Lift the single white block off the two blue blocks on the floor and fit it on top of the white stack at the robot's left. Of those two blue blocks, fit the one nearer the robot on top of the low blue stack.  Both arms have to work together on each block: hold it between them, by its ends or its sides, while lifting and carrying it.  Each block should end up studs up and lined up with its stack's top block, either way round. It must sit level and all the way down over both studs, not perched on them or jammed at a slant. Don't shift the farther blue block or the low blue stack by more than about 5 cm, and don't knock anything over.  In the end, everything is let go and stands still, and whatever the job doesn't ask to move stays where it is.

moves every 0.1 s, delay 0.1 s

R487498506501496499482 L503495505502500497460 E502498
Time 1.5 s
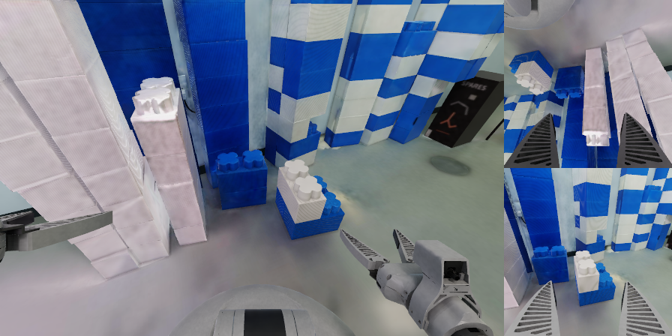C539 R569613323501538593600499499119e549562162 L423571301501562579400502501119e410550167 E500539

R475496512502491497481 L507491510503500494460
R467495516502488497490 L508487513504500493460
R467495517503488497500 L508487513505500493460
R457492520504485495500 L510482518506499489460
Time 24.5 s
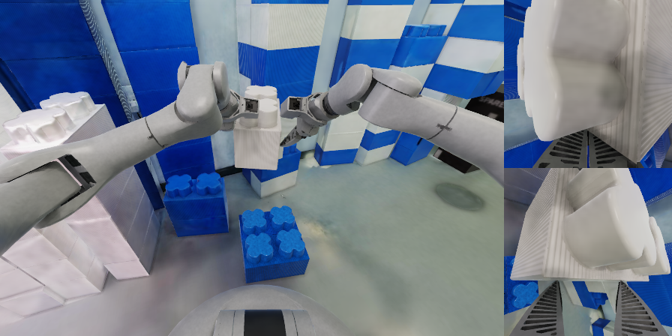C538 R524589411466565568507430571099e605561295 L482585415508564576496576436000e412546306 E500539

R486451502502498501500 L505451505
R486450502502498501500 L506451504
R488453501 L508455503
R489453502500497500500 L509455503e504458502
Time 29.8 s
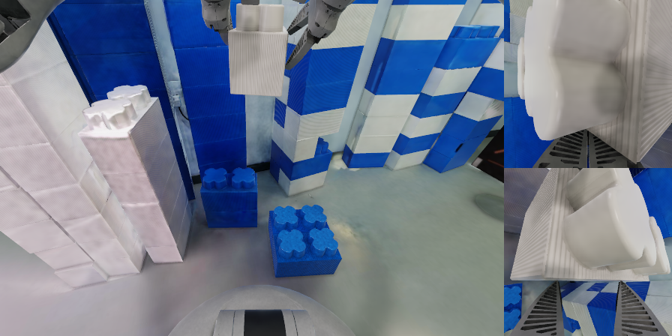C538 R523529419466564569508429570099e595522308 L482525423508564577497577436000e420494303 E500539

R489499495500497500500 L509502496 B492522508
R489499495500497500500 L509502496 B492522508
R489499495500497500500 L509502496 B492522508
R489499495500497500500 L509502496 B492522508
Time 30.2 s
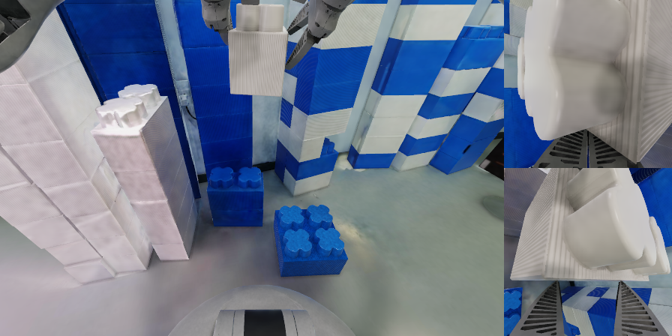C538 R523529419466564569508429570099e595522308 L482525423508564577497577436000e420494303 E500539

R489499495500497500500 L509502496 B492521508
R489499495500497500500 L509502496 B492521508
R489499495500497500500 L509502496 B493521508
R489499495500497500500 L509502496 B493522508
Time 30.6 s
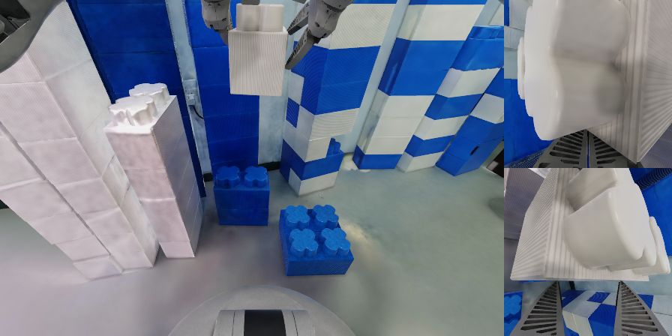C538 R523529419466564569508429570099e595522308 L482525423508564577497577436000e420494303 E500539

R489499495500497500500 L509502496 B493522508
R489499495500497500500 L509502496 B492522508
R489499495500497500500 L509502496 B492522509
R489499495500497500500 L509502496 B492522509
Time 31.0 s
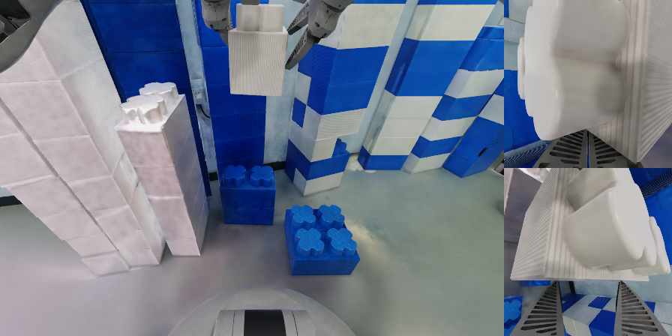C538 R523529419466564569508429570099e595522308 L482525423508564577497577436000e420494303 E500539

R489499495500497500500 L509501496 B492522508
R489499495500497500500 L509501496 B493522508
R489499495500497500500 L509502496 B493522508
R489499495500497500500 L509502496 B493522508
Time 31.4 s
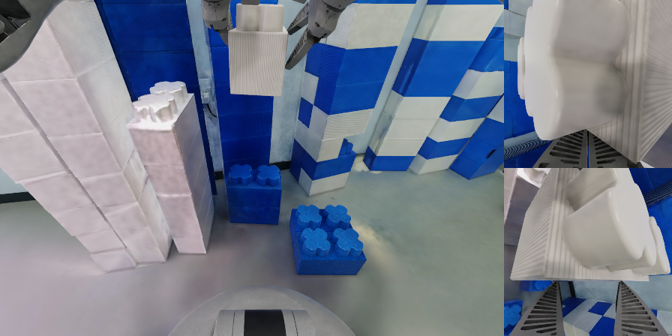C538 R523529419466564569508429570099e595522308 L482525423508564577497577436000e420494303 E500539

R489499495500497500500 L509502496 B492521508
R489499495500497500500 L509502496 B492521508
R489499495500497500500 L509502496 B492521508
R489499495500497500500 L509502496 B492522508
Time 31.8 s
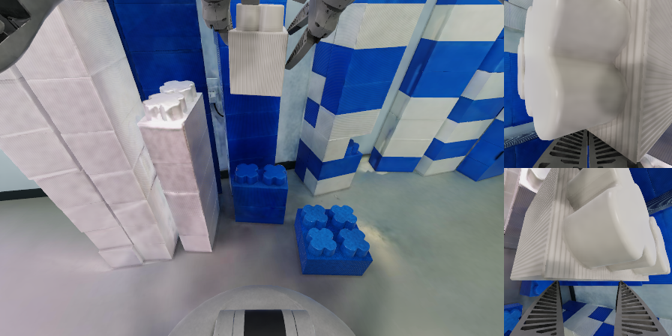C538 R523529419466564569508429570099e595522309 L482525423508564577497577436000e420494303 E500539

R489499495500497500500 L509502496 B493522509
R489499495500497500500 L509502496 B493522509
R489499495500497500500 L509502496 B493522508
R489499495500497500500 L509502496 B493522508
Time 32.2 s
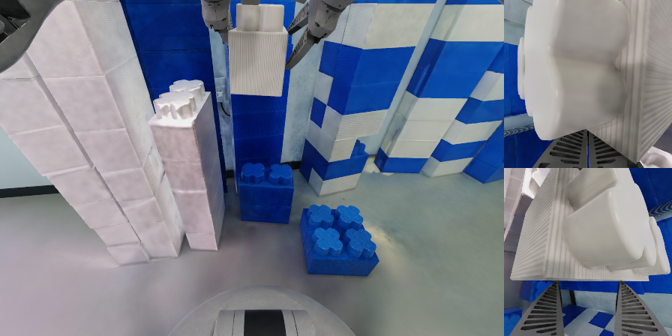C538 R523529419466564569508429570099e595522308 L482525423508564577497577436000e420494303 E500539

R489499495500497500500 L509502496 B492522508
R489499495500497500500 L509502496 B492522508
R489499495500497500500 L509502496 B492522508
R489499495500497500500 L509502496 B493522508
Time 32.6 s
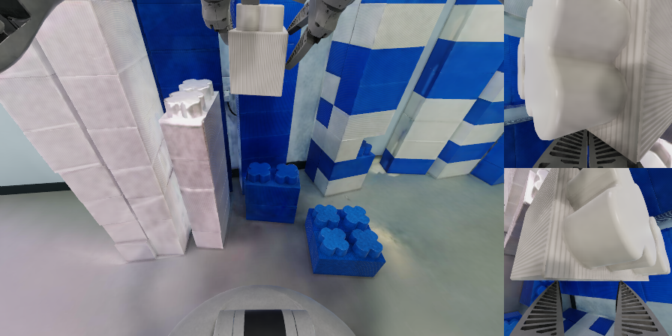C538 R523529419466564569508429570099e595522309 L482525423508564577497577436000e420494303 E500539

R489499495500497500500 L509502496 B493522508
R489499495500497500500 L509502496 B493522508
R489499495500497500500 L509502496 B493522509
R489499495500497500500 L509502496 B492522509
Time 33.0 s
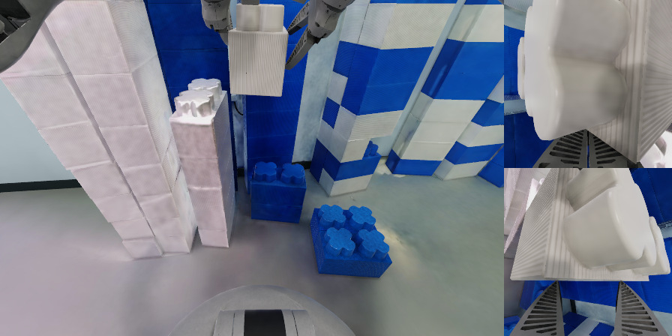C538 R523529419466564569508429570099e595522308 L482525423508564577497577436000e420494303 E500539

R489499495500497500500 L509502496 B492522509
R489499495500497500500 L509502496 B494517506
R489499495500497500500 L509502496 B496512503
R489499495500497500500 L509502496 B497507501
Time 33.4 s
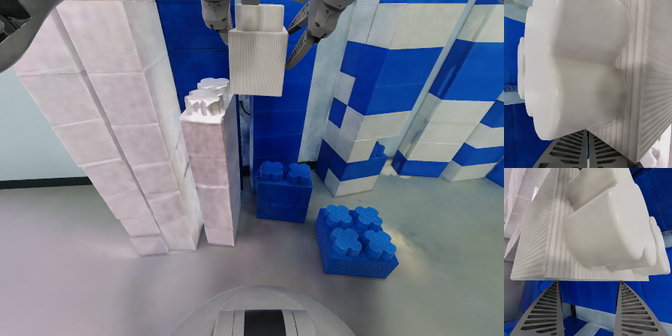C538 R523529419466564569508429570099e596522308 L482525423508564577497577436000e420494304 E500539

R489499495500497500500 L509502496
R489499495500497500500 L509502496
R489499495500497500500 L509501496
R489499495500497500500 L509502496
R482499496500497500500 L502502498
R476499498500497500500 L496502500
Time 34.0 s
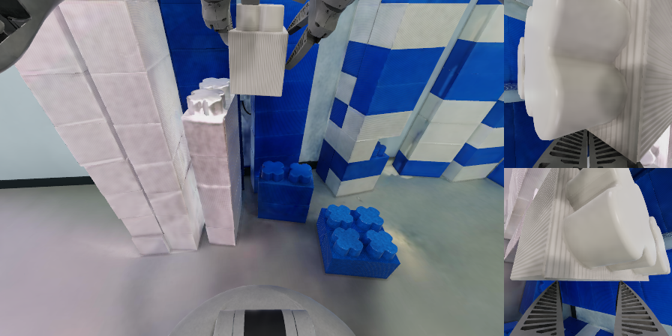C538 R523529419466564569508429570099e595522309 L481525423507564577497577436000e419494303 E500539

R467498501500497500500 L487502502
R462498503501497499500 L481502504500502500500e484494488
R456498504501497499500e476486508 L476503505e481492485
R453495505501496499500e473484508 L473497505501502500500
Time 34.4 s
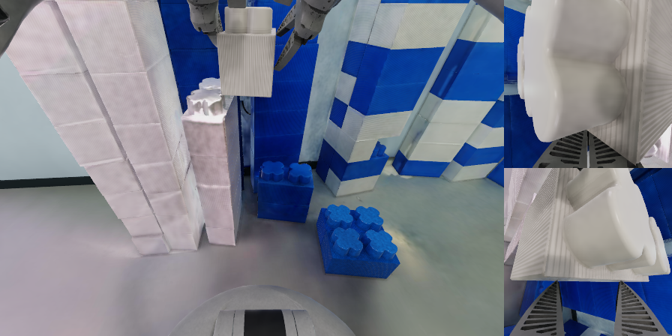C538 R514530421466565568508430571099e588520312 L473527425507564576497576436000e414494301 E500539

R452491504501496499500 L472496506
R451495504501496499500 L471500507501502499500
R451497504501497499500 L471503507
R451497504501497499500 L471503507e486497487
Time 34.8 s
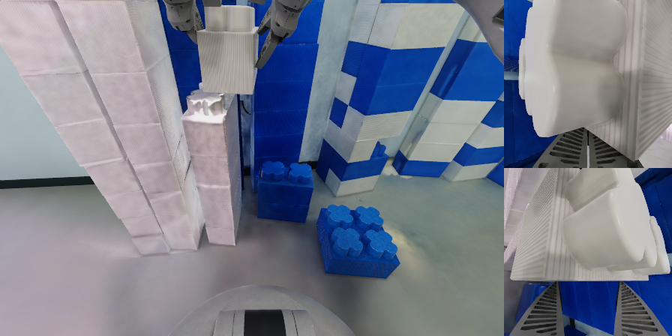C538 R500529425466565568507429570099e577516314 L459526428507563577498577437000e407495296 E500539

R454498503501497499500 L474504506e488495487
R456498503502496499500 L476499504501502499500
R460499502502496499500 L480502503
R464503500501497499500 L484507502
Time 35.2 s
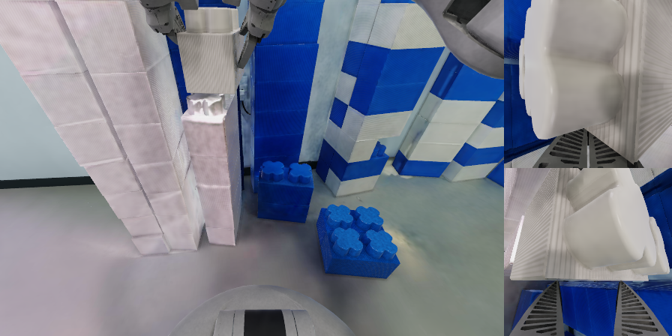C538 R487530428466565568506429570100e564515316 L445527431507563578499578437000e402495292 E500539

R470503498 L490507500
R474503497501497500500 L494506499
R481500496501497500500 L501503499e498497496
R487500496 L507503499499503500500e501496498
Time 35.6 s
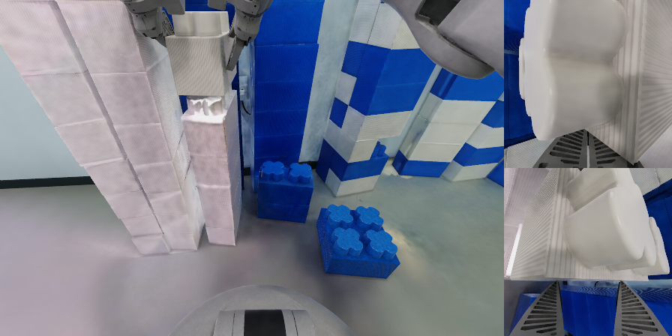C538 R479532429466565568505429570100e557515316 L438529432507562578500578437000e399496290 E500539

R490498497 L510499498500503500500
R491498497 L511499498
R491498497 L511499497
R491498496 L510500497
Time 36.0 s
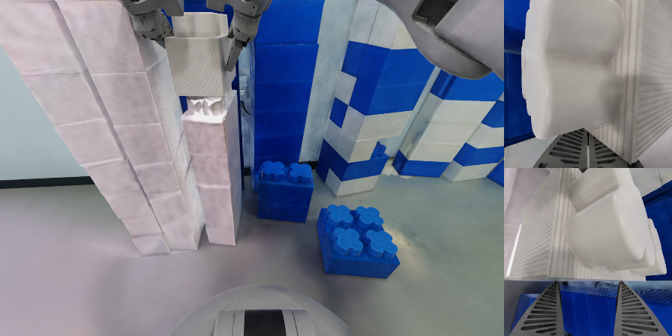C538 R479532429466565568505429570100e557515316 L437530432508563578499578437000e399496290 E500539

R491498496 L510500498
R491498497 L511500498
R491498497 L511500498
R491498497 L511500498
R491498497 L511500498
R491498497 L510500498
R491498497 L510500498
R491500496503498499500 L511502498501503499500
R491502496505498499500 L511504498503503499500
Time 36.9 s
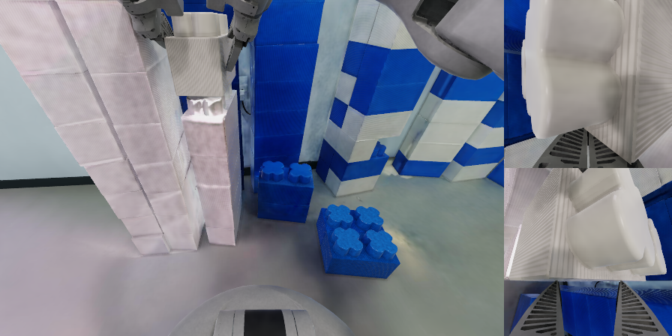C538 R479532429466564568505428570100e557515316 L437529432508562578499578438000e398496289 E500539

R491507496504498499500 L511509497503503499500
R491512496502497500500 L511514496
R492512496 L511514497
R492512496 L511514497
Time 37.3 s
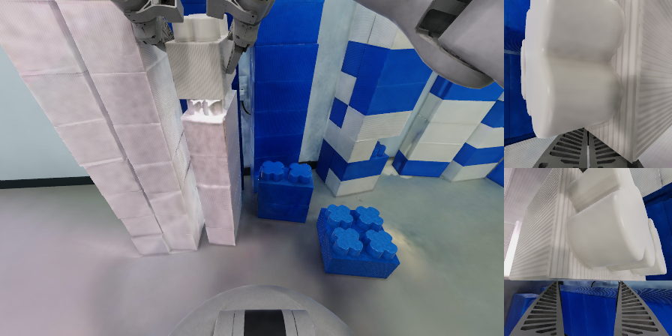C538 R479535429466562571504425566100e560518317 L437532432508559580500580441000e396499288 E500539

R491511496 L511513498
R491511496 L511513498
R491512495 L511514498
R491513495 L511515497
